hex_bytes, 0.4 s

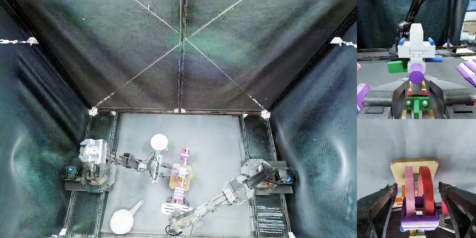R 13 1140 87, 3 86 51, -99 -6 16, 58. L -2 1104 219, 99 2 -14, -14 0 -99, 19. Camera 1240, 1 90 44, 100 -1 0

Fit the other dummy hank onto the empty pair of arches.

7C17EE7CB844B518150D08008008007F87FF805DE5
